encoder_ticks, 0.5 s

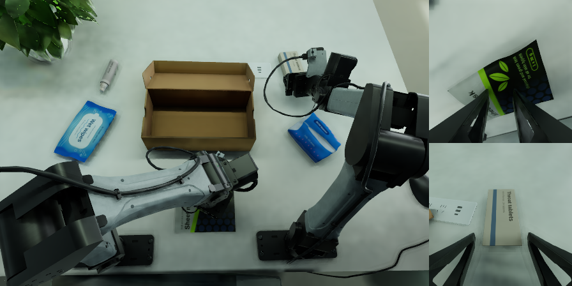R joints -14 114 60 12 -18 -14, 490 -303 35, 76 12 -64, 14 -99 -2, 86. L joints -65 93 52 -50 0 -35, 109 -3 23, -1 0 -100, -50 -86 0, 41. Camera -1 14 699, 38 -6 -92, -3 -100 5
1884,3342,2728,2184,1845,1889,86,1313,3104,2643,1483,2049,1654,41

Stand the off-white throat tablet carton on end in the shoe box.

1890,3381,2740,2221,1856,1894,86,1314,3106,2622,1503,2049,1660,40
